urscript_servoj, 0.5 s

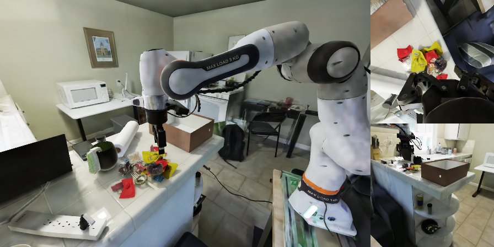R joints 17 21 12 -88 -4 108 -22, 590 308 141, -2 2 -100, -78 63 3, 82. Camera 262 676 471, 45 -79 -42, -86 -51 2
servoj([0.3051, 0.3731, 0.2050, -1.5344, -0.0639, 1.8933, -0.3790])
rq_move(15)

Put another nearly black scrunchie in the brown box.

servoj([0.3430, 0.4041, 0.2047, -1.5045, -0.0992, 1.9033, -0.3232])
rq_move(14)
